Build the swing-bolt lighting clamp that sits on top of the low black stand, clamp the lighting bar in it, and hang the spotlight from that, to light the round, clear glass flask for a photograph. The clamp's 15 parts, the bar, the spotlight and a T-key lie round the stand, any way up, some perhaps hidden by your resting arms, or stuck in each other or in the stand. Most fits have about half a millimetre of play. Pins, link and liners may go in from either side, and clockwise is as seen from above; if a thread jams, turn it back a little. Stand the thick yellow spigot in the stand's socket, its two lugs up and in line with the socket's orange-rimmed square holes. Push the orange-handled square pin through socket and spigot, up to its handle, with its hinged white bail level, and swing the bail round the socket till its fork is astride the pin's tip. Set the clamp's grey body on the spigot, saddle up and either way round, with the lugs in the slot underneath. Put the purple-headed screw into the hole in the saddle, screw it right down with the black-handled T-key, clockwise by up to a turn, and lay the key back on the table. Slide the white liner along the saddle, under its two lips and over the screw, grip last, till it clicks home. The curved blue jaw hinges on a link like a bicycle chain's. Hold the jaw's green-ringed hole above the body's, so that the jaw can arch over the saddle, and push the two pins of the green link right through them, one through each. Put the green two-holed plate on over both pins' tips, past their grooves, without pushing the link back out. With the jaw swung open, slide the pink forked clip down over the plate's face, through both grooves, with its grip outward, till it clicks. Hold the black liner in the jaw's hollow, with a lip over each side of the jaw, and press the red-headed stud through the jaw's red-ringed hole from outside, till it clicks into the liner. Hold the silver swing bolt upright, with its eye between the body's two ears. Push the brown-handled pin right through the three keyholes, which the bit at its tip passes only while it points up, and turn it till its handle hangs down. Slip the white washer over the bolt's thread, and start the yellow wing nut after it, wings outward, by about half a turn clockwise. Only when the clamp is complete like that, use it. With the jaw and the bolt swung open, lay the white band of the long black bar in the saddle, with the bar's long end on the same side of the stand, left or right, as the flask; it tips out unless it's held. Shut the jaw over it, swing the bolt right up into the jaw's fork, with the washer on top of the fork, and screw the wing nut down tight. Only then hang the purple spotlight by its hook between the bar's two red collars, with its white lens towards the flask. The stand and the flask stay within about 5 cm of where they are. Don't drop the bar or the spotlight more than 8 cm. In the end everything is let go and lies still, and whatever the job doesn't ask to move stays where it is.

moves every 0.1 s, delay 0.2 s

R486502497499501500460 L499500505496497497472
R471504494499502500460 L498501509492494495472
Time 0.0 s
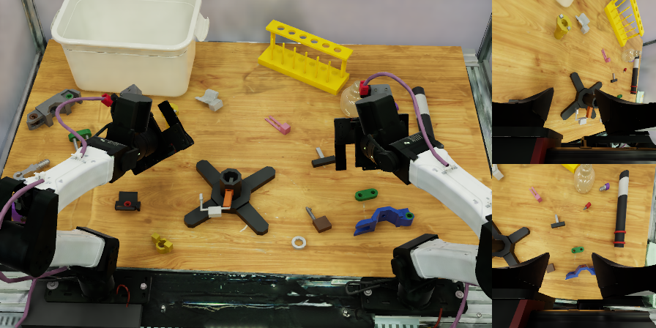C550 R564766484496564577600498507084 L465771491524557578583446513086

R461505491498504500460 L498500513490492493480
R459501493500508501484 L498493518490490491500
R463496496501512502489 L500486520491490489500
R464493497503513503500 L500486520491490488500
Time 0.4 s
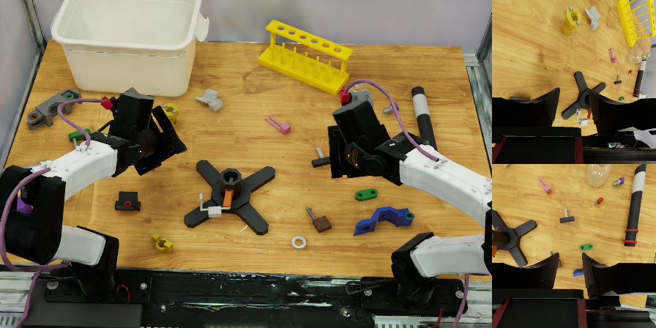C550 R551771479494569573599496512037 L464775493520565573580447526062

R463494498503513503500 L500489519490490488500
R463496497502513503500 L500491517489490488500
R465497497502512502500 L501491516489491488500
R464497496502512502500 L501490517489490488500
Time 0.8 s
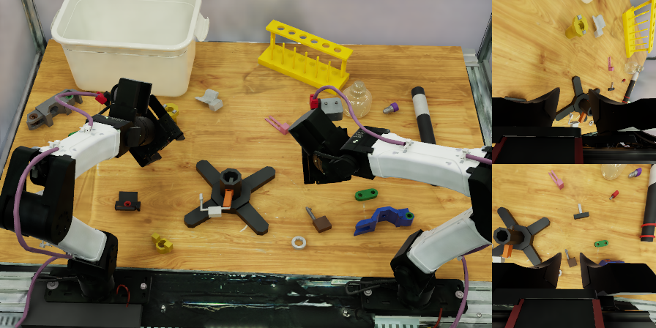C550 R537772476497569572600497507036 L463774499518572568572444540062

R464497495502512502500 L501491516488490488500
R464498495502511501500 L501491516488490488500
R464499495502511501500 L500492516488490488500
R465500495502510500500 L500492515488490488500
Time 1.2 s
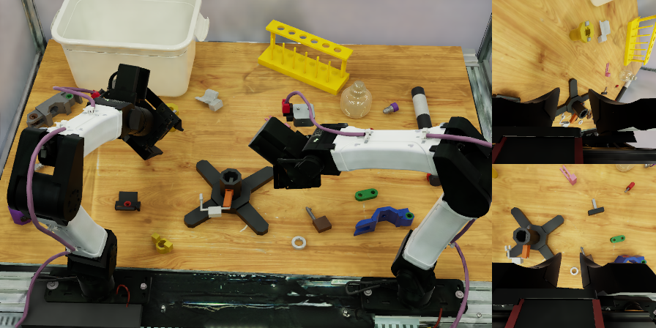C550 R525773474500571571600498502036 L462774503518577561564444552062

R466499495502510500500 L500492515488490488500
R465500494502509499500 L500492515488490488500
R466500494502509499500 L500493515488490488500
R467500494502509498500 L500493514488490488500
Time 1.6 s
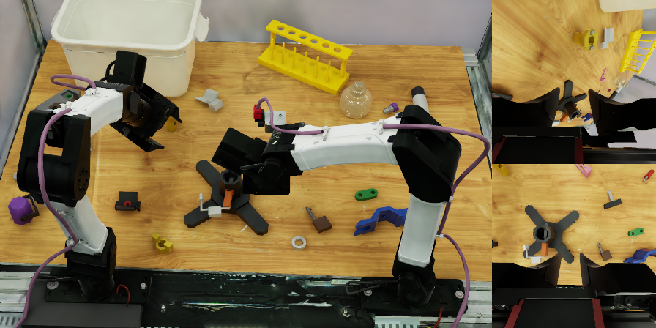C550 R511775471503572570600500496036 L462773507519582554553445565062

R469507496501508498500 L500493515486489487500
R471513499501508498500 L500493517484487486500
R484512501502507497500 L500493513487490489500
R495506502502505497500 L500494513486489488500
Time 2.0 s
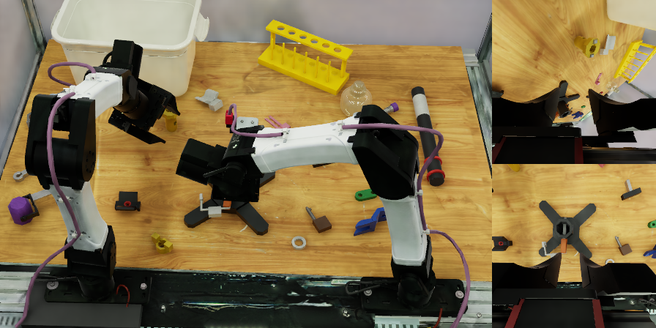C550 R497778469505573568600501491036 L461773512521587545541450576062

R503498501503503497500 L500494512484488487500
R504492502503502498500 L499492517482486485500
R504492503503502498500 L498494519481485484500
R503493503503501498500 L499495516480485484500
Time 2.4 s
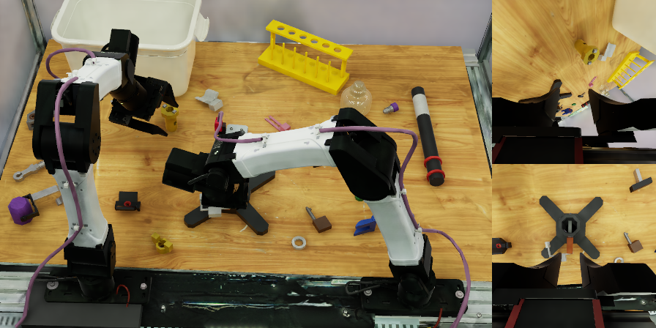C550 R495781469508574567599499488036 L460773519525590535525459588062

R504493503503501498500 L500494515479485483500
R503494503503501498500 L500493515478484483500
R503496502503501499500 L500493514478484483500
R502497501 L499493512478484483500
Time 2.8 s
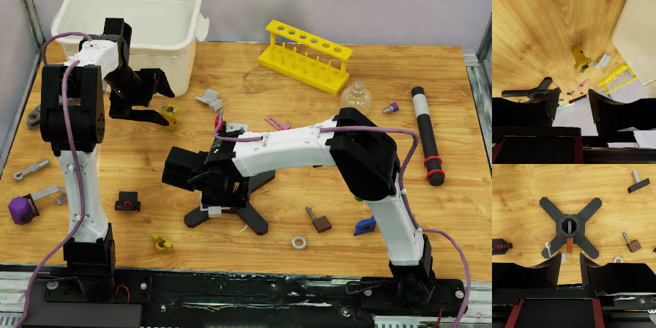C550 R496780469510573568599499487036 L459774526532592524508472596062

L500493509479485484500
L501492506482488486500
L502495502486491489500
L503497500489493491500
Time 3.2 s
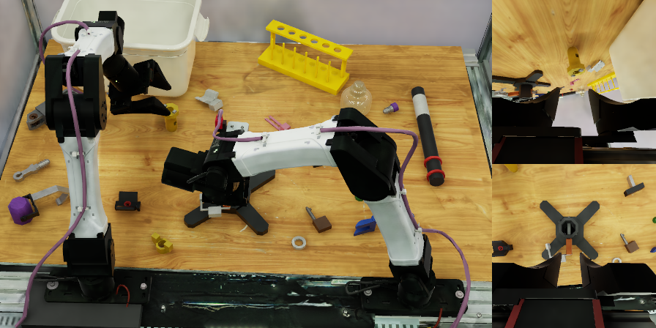C550 R496779469510571569599499487036 L458774531539591515494486599062

L504498500490494492500
L503499502492494492500
L502500504492494492500
L502500503493494492500
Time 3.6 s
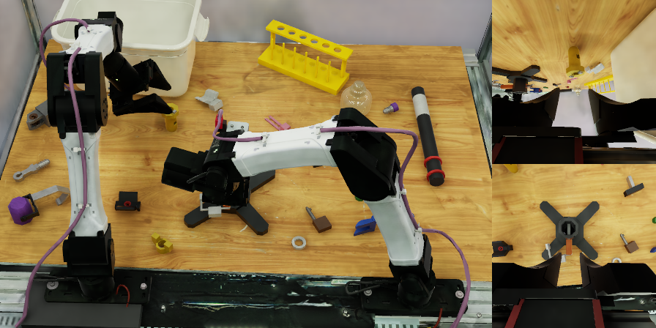C550 R496779469510571569599499487036 L459776533542590510488494599062

L501497503495495494500
L500494501496497495500
L500492501497498495500
L500492501498498495500
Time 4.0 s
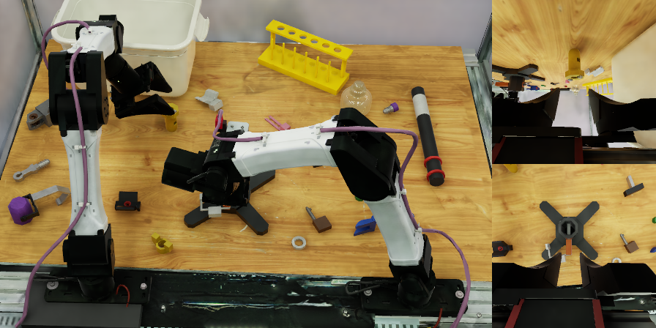C550 R496779469511571569599498487036 L459778533544590508486498599062

L500493500497498495500
L500495499497498496500
L500496499498499497500
L501498499
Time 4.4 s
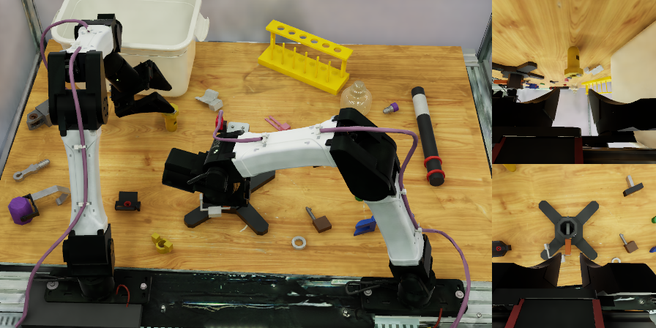C550 R496779469511571569599498487036 L459776534546588508484499599062

hold
hold
hold
hold
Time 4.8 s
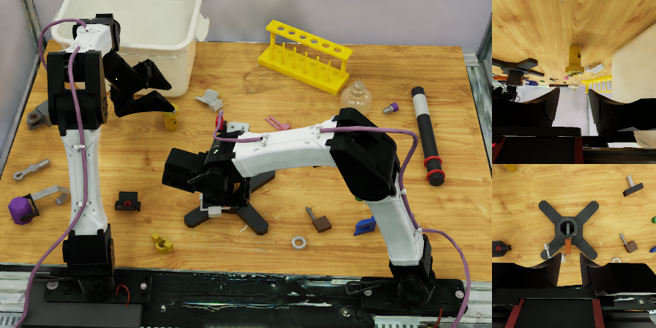C550 R496779469511571569599498487036 L459775533548587507484501599062

R498507504501500500500 L505510501
R497513508 L509517502501501500500
R496517510501500499500 L513522502
R496516510 L513523499500502500500
R497518510501500497500 L512523497
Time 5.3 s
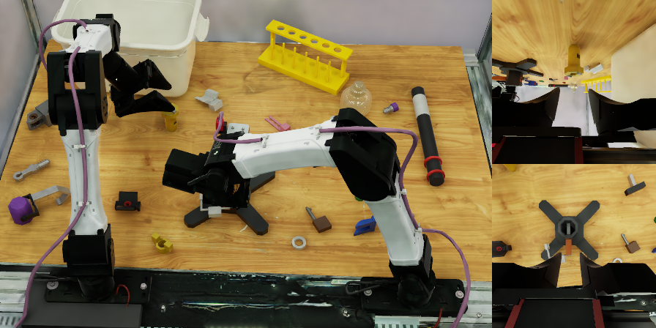C550 R496781469509571570599500487036 L459777534548587508483500599062

R500521510501500496500 L512520497
R502521510501500495500 L510519497
R504520509500500495500 L509517497
R503518509501500496500 L508514496
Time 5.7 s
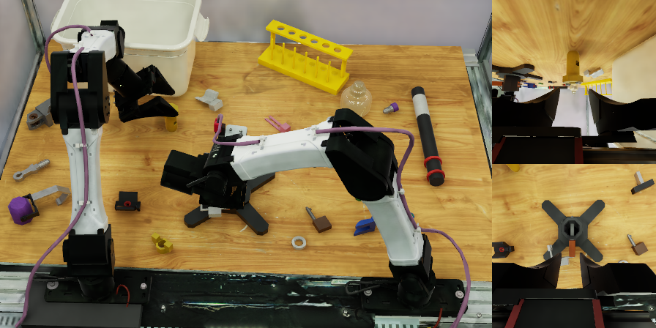C550 R494783470508571570599501487036 L461782535548587508483501599062

R503518509501500496500 L507511496
R504519509500500496500 L507509495
R503518509500500496500 L507508494
R504516509500500495500 L507508494
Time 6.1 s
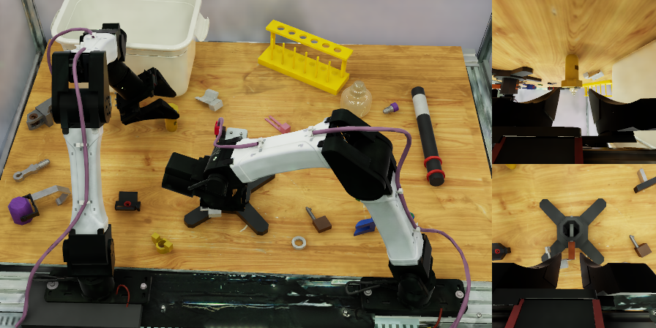C550 R494785471508571570599501487036 L461783535548587508483500599062

R503514507500500495500 L507508494
R503513506500499495500 L506506495
R503512506500500496500 L504504497
R503511505500500496500 L501502499
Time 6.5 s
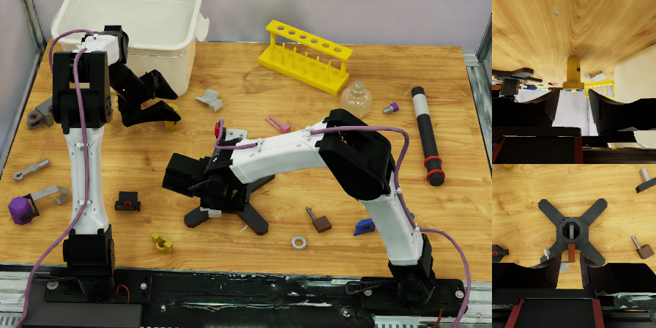C550 R494787472509571570599501487036 L463785534548587507484501599062

R504511505500500496500
R504510505500500496500
R503506503500500497500
R501501502
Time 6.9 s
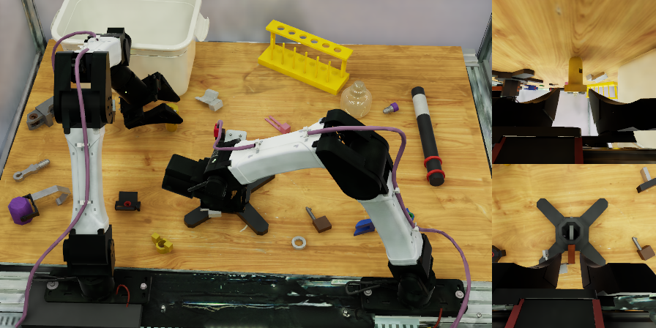C550 R495789473510571570599498487036 L463785534548587507485501599062

hold
hold
hold
R500499500500500500464 L499499500500500500460
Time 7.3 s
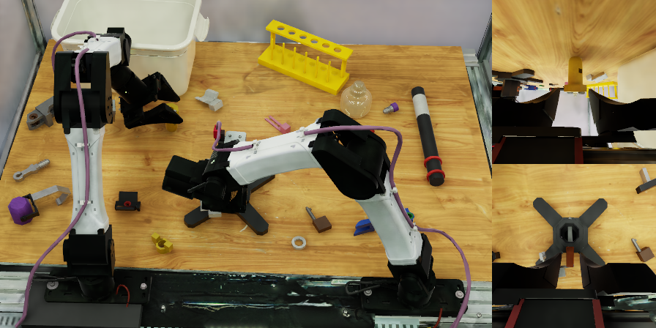C550 R495790473511571570599497487036 L463785534548587507485501599062

R499499500500500500464 L500499500500500500460
R500499500500500500477 L500499500500500500460
R500499499500500500487 L500499500500500500461
R500499499500500500487 L499499500500500500461
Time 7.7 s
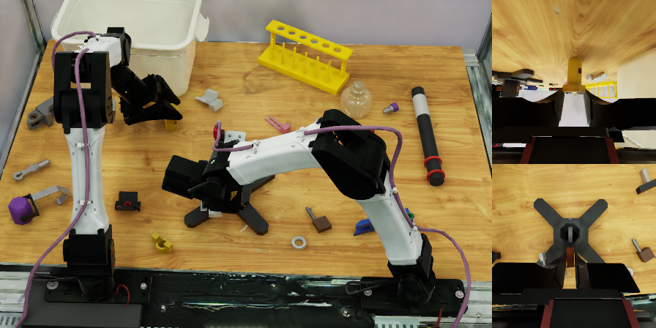C550 R495790473511570570599498487014 L464785534548587507485501599040

R500499499500500500487 L499499500500500500461
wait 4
R499499496 L500491500
R498499493 L500485500
R497499491 L500480501
R498499493 L500479503
